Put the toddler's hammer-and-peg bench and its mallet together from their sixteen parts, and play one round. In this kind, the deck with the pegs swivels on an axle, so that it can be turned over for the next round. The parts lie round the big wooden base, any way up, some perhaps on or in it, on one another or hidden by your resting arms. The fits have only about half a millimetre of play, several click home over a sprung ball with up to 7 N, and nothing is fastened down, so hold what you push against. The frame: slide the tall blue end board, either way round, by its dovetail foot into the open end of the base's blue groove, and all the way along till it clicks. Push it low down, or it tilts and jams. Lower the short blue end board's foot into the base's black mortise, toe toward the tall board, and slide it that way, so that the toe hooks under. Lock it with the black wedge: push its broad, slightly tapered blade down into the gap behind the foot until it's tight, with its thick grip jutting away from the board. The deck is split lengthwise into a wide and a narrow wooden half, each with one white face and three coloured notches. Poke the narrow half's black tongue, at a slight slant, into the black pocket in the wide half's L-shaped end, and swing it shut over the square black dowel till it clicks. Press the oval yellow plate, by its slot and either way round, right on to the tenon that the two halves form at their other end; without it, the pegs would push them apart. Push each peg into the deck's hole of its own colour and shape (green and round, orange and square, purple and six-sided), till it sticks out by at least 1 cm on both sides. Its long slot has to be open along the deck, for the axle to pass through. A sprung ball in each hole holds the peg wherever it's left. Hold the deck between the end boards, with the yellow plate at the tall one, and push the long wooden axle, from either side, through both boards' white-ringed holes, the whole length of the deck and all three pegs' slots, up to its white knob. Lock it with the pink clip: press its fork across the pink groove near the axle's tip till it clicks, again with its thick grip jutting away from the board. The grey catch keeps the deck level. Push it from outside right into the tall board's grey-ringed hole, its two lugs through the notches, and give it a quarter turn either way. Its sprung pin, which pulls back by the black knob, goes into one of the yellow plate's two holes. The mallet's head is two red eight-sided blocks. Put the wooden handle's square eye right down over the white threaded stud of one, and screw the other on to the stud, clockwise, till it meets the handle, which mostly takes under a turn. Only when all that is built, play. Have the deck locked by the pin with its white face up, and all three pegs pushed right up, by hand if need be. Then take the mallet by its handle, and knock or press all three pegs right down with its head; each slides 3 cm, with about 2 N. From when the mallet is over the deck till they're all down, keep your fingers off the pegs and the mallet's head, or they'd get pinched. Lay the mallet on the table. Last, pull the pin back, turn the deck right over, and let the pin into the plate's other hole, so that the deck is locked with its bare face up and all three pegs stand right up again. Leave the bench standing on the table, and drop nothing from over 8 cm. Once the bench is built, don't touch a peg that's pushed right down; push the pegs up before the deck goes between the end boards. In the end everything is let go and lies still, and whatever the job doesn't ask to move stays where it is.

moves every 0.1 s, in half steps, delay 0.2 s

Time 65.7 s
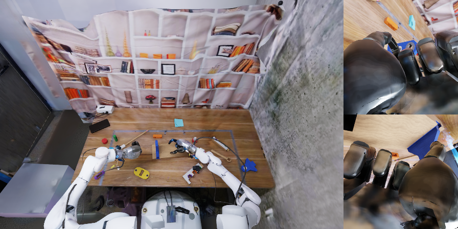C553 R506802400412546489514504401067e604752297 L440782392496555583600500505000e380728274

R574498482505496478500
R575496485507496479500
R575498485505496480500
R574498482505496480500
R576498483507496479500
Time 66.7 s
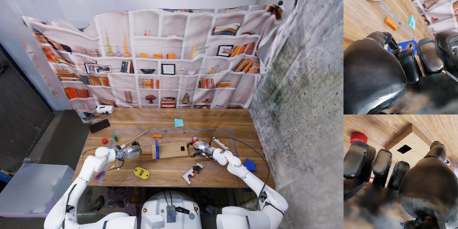C553 R542801393435576491522507403067e624732287 L440782392496555583600500505000e380728274

R574502482505496480500e518468471
R574504482505496478500e514470471
R572502483506496481500
R574504482505496480500
R574506482505498478500
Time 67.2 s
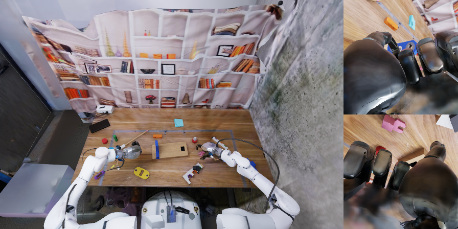C553 R559802389450586493527508404067e629722282 L440782392496555583600500505000e380728274

R574506482505498478500e508460477
R573510479505496478500e503488465
R573510479505496480500
R573510479504498481500
R575510480505498480500e502512460
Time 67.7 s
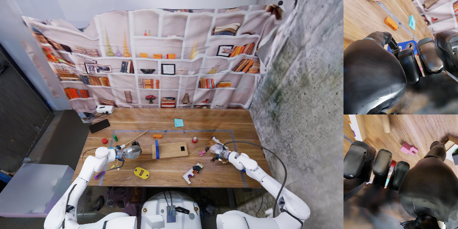C553 R577803385467594497531508405067e631714276 L440782392496555583600500505000e380728274

R572510481505498480500e500538450
R572510481504500484500
R572506485505498482500
R575508485505498482500
R572508483505498482500e492542457
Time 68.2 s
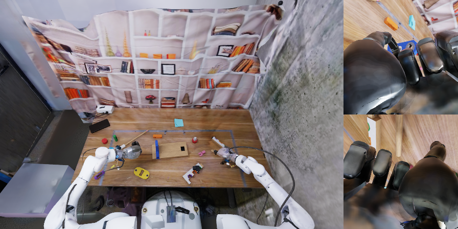C553 R595805381485599500536506407067e631718266 L440782392496555583600500505000e380728274

R573510484506500481500e490546456
R569506488507500483500
R570504489507498483500
R572510483505498482500
R572514481504498481500e495514472
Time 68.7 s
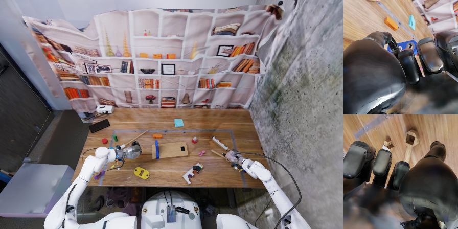C553 R613808377502600506539505408067e630724258 L440782392496555583600500505000e380728274

R572514481504498481500e494516474
R571512484505498482500
R565508486507498483500
R542508487503500490500
R535508487502502492500
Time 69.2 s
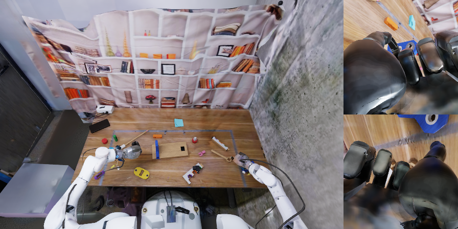C553 R631810374519598511543502410067e629725253 L440782392496555583600500505000e380728274

R535506490503500490500
R535508490502500492500
R528508491501500494500
R524504493501500494500
R519504495
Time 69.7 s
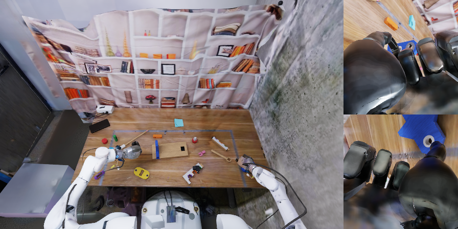C553 R638812372526596513543500410067e629725250 L440782392496555583600500505000e380728274

R518504496502500497500
R518504496503500495500
R517504494
R515504494500500496500
R511502497
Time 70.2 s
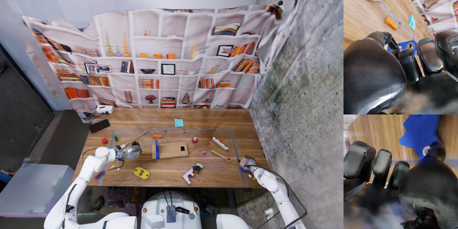C553 R642813371529595514543500410067e629725249 L440782392496555583600500505000e380728274

R504502497
hold
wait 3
R506518501
R511530501499500502500
R511534501
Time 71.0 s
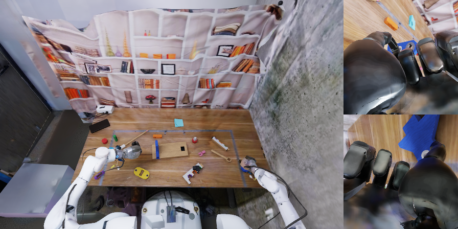C553 R644814371531594514543500410067e629725249 L440782392496555583600500505000e380728274

R510526503
R507520504
R506516506
R503510506
R504510505
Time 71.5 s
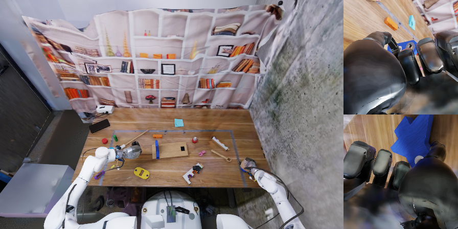C553 R646821370530595513543499410067e628727252 L440782392496555583600500505000e380728274

R504512505
R504514505
R504510505
R503504504502500501460
R501500503500500500460
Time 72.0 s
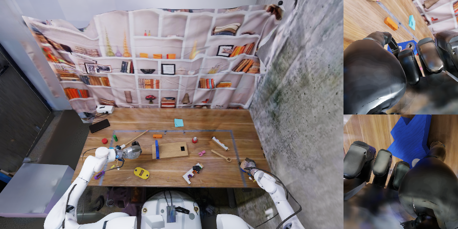C553 R647824371530595514543499410067e628728253 L440782392496555583600500505000e380728274

R501498503500500500460
R499498502500500500460
R499498502500500500460
hold
hold
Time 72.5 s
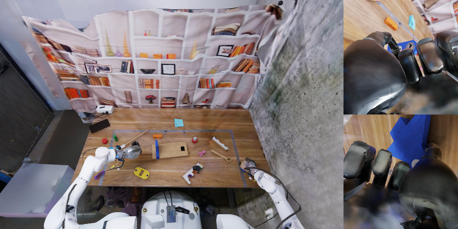C553 R647824371530595514543499410050e628727254 L440782392496555583600500505000e380728274

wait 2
R500476500
R502452501
R466434515497502514490
R431432525493504528490
R422440532494504527490
R437450531496504523490
R439462528495504522490
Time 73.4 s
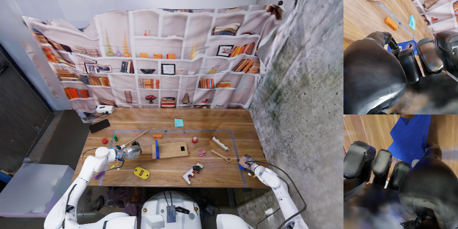C553 R636811374515599508540502408050e629725255 L440782392496555583600500505000e380728274

R465478517498502512490
R465480517498502512490e497514517
R447480516494504519490e496516523
R435470526494504524490
R439472528494504524490
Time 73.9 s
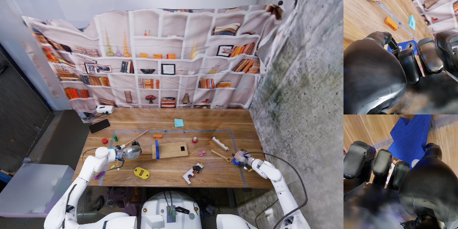C553 R622805378498600503537504407050e630724260 L440782392496555583600500505000e380728274

R440476526494504524490
R441478524495504522490e493520528
R441480524495504522490e490530526
R433478526494504527490
R435480526494504524490
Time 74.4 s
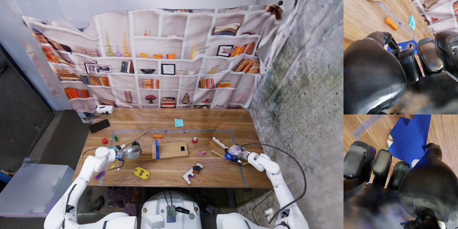C553 R606799384476597498532505405050e629727267 L440782392496555583600500505000e380728274

R438486525495504522490
R434486523494504524490e485530526
R436486524494504524490e484534525
R433486526494506527490
R432486528494506527490
